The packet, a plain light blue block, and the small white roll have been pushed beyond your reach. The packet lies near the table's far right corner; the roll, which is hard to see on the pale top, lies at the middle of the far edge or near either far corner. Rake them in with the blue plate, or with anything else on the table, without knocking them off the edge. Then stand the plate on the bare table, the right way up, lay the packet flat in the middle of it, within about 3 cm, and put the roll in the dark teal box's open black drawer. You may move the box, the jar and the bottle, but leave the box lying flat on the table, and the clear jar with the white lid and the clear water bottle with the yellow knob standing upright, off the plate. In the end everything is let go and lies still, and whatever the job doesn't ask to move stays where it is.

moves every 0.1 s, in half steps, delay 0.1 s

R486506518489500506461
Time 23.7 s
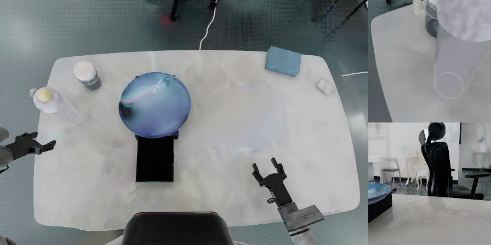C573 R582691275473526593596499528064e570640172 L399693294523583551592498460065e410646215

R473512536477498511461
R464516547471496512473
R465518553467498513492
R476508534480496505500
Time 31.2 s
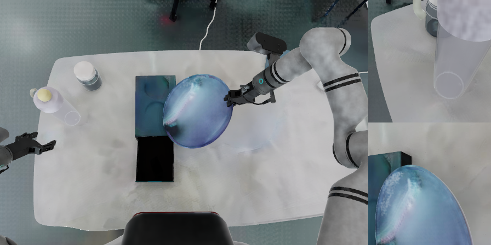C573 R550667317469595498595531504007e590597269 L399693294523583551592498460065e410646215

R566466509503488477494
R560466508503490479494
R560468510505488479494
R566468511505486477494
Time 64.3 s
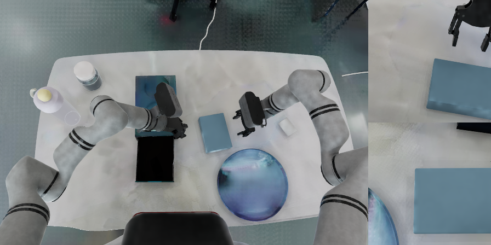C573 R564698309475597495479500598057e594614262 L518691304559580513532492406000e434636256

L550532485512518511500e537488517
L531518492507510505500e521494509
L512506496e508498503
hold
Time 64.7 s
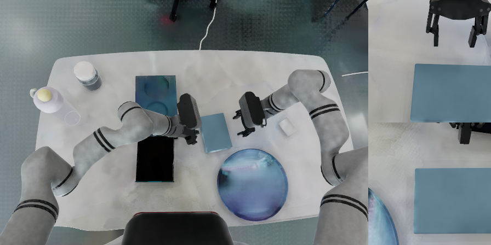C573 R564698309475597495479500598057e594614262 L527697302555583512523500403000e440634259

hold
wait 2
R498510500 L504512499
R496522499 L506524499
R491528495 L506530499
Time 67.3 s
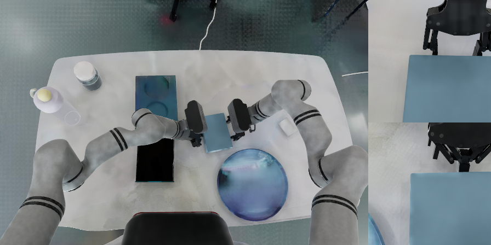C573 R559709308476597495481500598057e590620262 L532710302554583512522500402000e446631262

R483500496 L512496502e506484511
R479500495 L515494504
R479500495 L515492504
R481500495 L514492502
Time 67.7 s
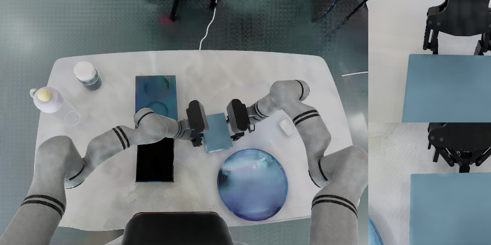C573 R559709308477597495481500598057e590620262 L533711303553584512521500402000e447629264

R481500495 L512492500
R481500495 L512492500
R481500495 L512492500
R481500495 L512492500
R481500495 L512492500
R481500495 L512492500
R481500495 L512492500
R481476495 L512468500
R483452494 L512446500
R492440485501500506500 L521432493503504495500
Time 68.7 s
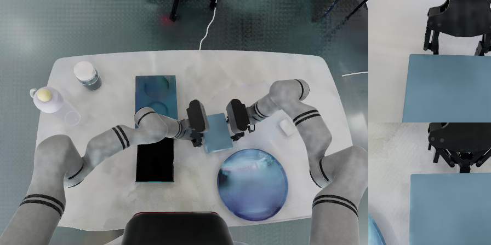C573 R558706307477597495481501598057e592619261 L533708302553584511522499402000e446628264

R500438474501504506500 L528432484503508495500
R502458469499506506500 L531452480503508495500
R500476474499504504500 L528470484501506496500
R496484474499504504500 L526478482501506496500e507482509
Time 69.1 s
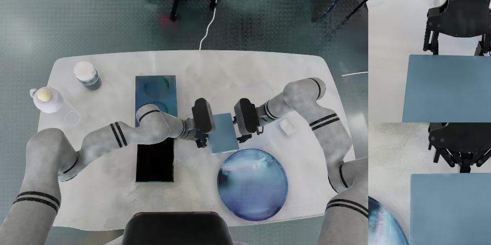C573 R561697303477597496484500599057e599616257 L536699299553584510518500402000e445624267

R498484474499502506500 L528478482501506496500e507482509
R497484478501502506500 L526476484501506496500
R497484476501504506500 L526476484499504496500
R496484474499504506500 L528478482499504496500
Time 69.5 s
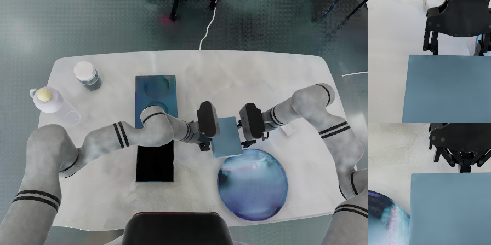C573 R564695298477597498488499599058e604615252 L539697295553584508514500401000e446621268

R498484474499504504500 L528478482501506496500
R498484474499504504500 L528478480501506496500
R497486476499504506500 L528480480501506496500
R497486476499504506500 L528480480501506496500
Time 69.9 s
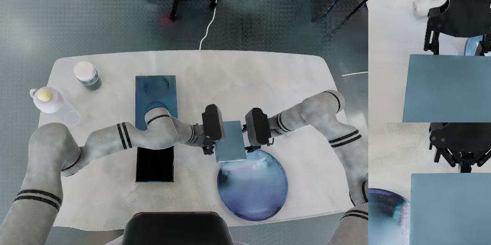C573 R567693294477597498491500600058e608614248 L541694292553584506511500401000e448620269

R497486476 L528480480499506496500
R497486478499502504500 L526480482499506496500
R495486480499504504500 L524482485499504494500e507484507
R494488483 L524482487501504494500e505484507
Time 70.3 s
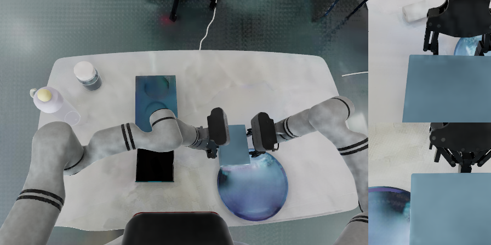C573 R570691290477597498494500600058e611613244 L544693288553584504508500400000e449619269

R492488487501502506500 L521482489
R490488487501502506500 L521482489
R490490489 L521484491499502496500
R489490491 L519484491499504496500
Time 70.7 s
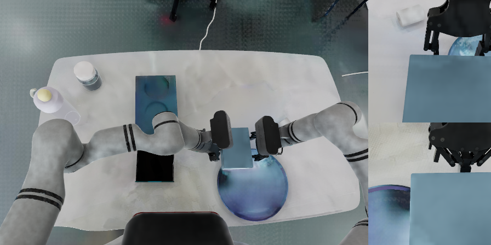C573 R571690287477597499496500600058e613612241 L546691286554584504506500400000e450617270

R489490491 L519484491
R489490491501502506500 L519486491
R488492489 L519486491501502496500
R487492492 L517486492
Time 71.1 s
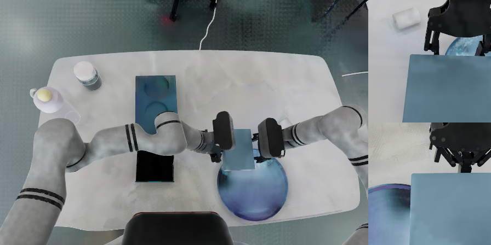C573 R573689285476597500498500600058e614612238 L547690285554584503505500400000e451616270

R487492494 L517488492
R487492494 L517488492499504496500e505486505
R487492492499500504500 L517488492499504496500e505484505
R487490496 L516486496
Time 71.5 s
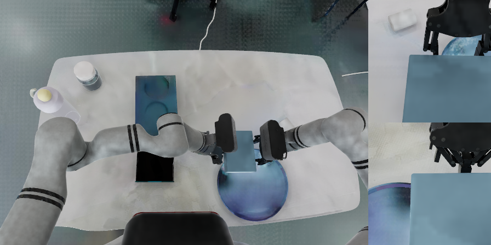C573 R573688284476597499498500600058e615611237 L548690283553584502503500400000e452615271

R487492496501502506500 L518486496
R487492494 L517486494
R487492492 L517486492499502494500
R487492494 L517486492501504494500
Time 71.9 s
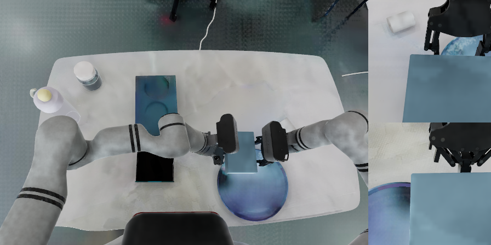C573 R574687283476597500499500600058e616611236 L548689282554584502503500400000e453614271

R485492496 L517486494
R486494498 L516488496
R484494500 L514490498
R484494500 L514490498
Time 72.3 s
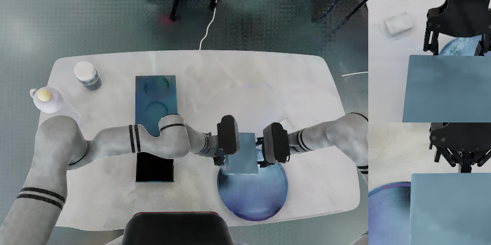C573 R575687282476597500500500600058e617610234 L549689282554584501502501400000e453614271

R484494500 L514490498
R484494500 L514490498
R484496500 L514490498
R484496500 L514490498
R482496500 L512490498
R489500491501502504500 L519494491499502496500
R495504480501504504500 L524500483499504496500
R499508476501504504500 L529502478499506496500
R499508478501504506500 L529502478499506496500
R496504484501502506500 L526498482499504494500
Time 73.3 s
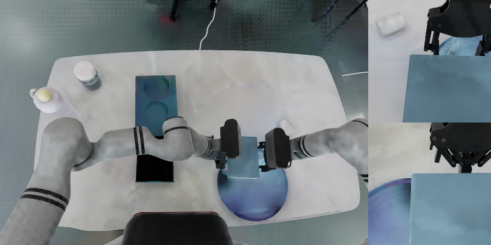C573 R577689278476597501503500600058e618611230 L551690279553585500499500400000e455614270

R496504484501504504500 L526500482499504494500
R498506482501504504500 L528500482501506496500e516494500
R499508478501504506500 L529502478499506496500e520490499
R499506480503504506500 L529500478499506494500
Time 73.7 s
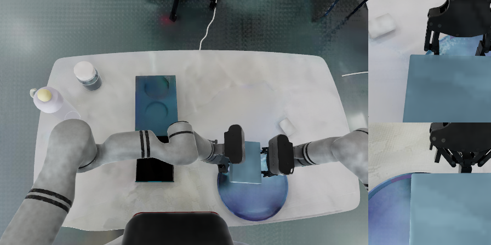C573 R579691274476597501506501600058e619611225 L553692276553585498496500400000e458615270

R499506480 L529502478499504494500
R494502489501502504500 L524498485
R494504489 L524498485499504496500
R498506484501504504500 L526500482499504496500
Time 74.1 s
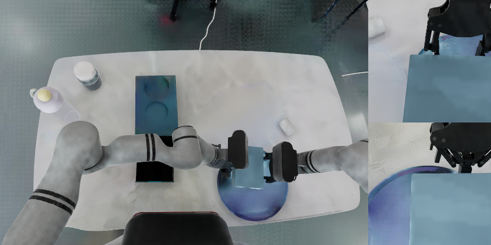C573 R582692270476597502509500600058e620611219 L556694273554584496493500400000e460615269

R499508478501504504500 L529500476499506494500e520492497
R499508480503504504500 L529500478499506494500e520488497
R500506482503504504500 L530500480499504496500
R497502490 L524496485
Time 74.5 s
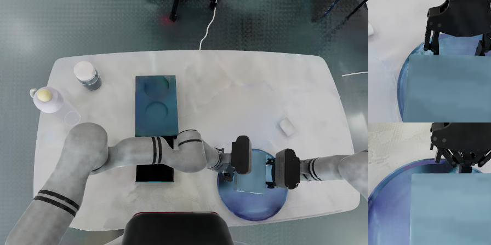C573 R584695266476597503512500599058e620611214 L559697269553584494489500401000e463614268

R494504489501502504500 L524496483499504494500
R498506486501504506500 L526500480499504494500
R501508480501504506500 L529502476499504494500
R500508482501506504500 L529502476499506496500e523492493
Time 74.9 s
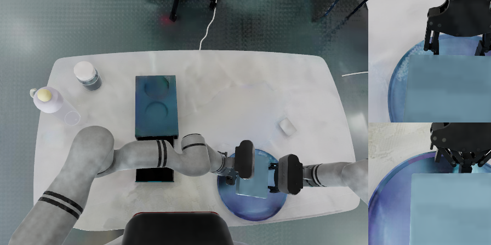C573 R587696262476597503515500599058e620611209 L561698266553584493487500401000e466615267

R498508482503504504500 L527502478499506496500e524488495
R493504491 L522498485
R489506495501502504500 L518500487
R490510497 L519504489
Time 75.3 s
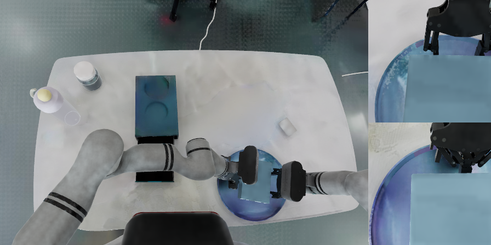C573 R589698258477597504517500599058e620610204 L563700263553584492484500401000e470614266

R489514495501502506500 L518508487499502496500
R489514495503502506500 L518506487
R487512496 L516504488e514496496
R488510498 L517502490497502496500e514492496
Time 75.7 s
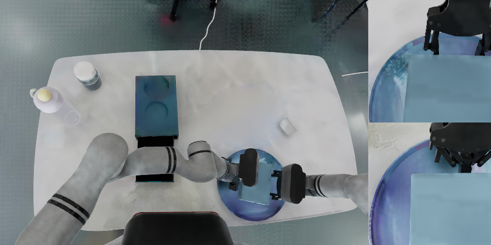C573 R590701257477597504519500598058e619611203 L564703262553584491483501401000e471615264

R486506500 L517498492
R486506502 L515500494
R484508502 L513502492
R482508504 L514502496
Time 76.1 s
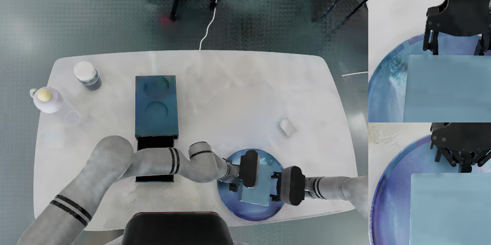C573 R591703256477597505519500598058e619612201 L565705261553585490482500402000e473615264

R482506504 L514500496
R482506504501500506500 L514500496e506494499
R482506504 L512500496e506492501
R483506506 L512498498
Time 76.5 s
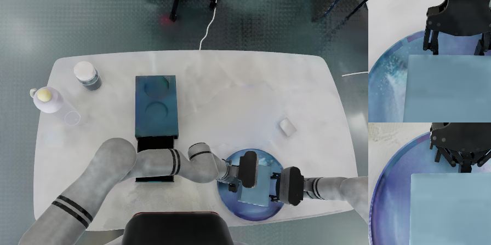C573 R591705255477597504519500598058e618613201 L565707260553584490482500402000e474615263

R483506508 L512498500
R485506506 L514500496
R485506506 L514500496
R485506506 L512500496
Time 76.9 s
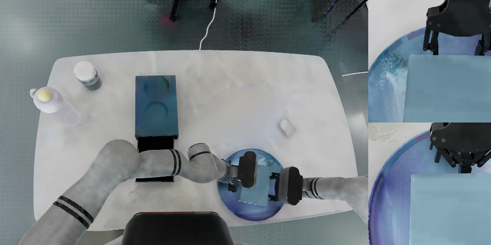C573 R591706256476597504519500598058e618614202 L565708261553585490481500402000e474616262

R483506506 L512500496
R485506506 L512498496
R485502506 L514496496
R485498506 L514494496e504492501
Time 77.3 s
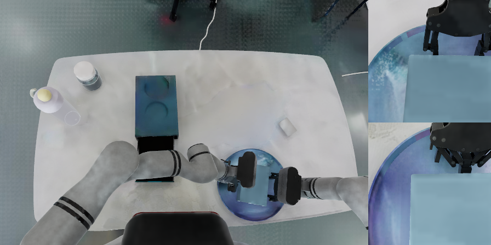C573 R591708256476597504519500598058e618615202 L565710261553584490481500402000e475617262

R482498504 L512494496e504492501
R482498504 L512492496
R482498504 L512492496
R482498504 L512492496
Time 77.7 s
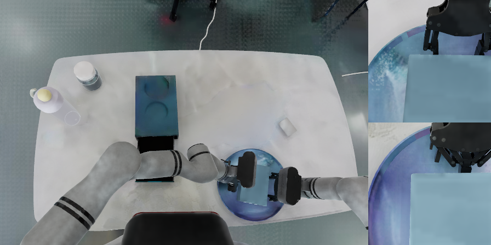C573 R591708256476597504519500598058e618615202 L565710261553584490482500402000e475616262

R482498504 L512492496
R482498504 L512492496
R494498503 L500492498
R506498501 L488490502
R508498501 L488492504
R520468499 L479466511
R532438496 L467440511
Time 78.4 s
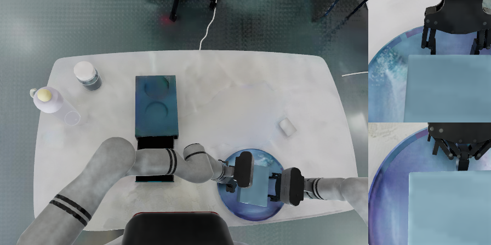C573 R592707256474596505519500598058e618614201 L563708260554583489482499402000e472614265

R551436491 L477434521504500497540
R561448486 L487444522504500499540
R564452483 L493448509502500500540
R563450485 L495448507502500500536
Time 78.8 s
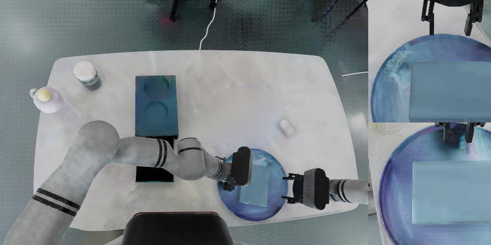C573 R602695254474596505518499598058e620605199 L559696261554583490482499402035e467604270

R563450485 L493448509502500500523e479474511
R561450488 L493448509502500500512e479478509
R535470491 L495472507
R510490497 L499492506
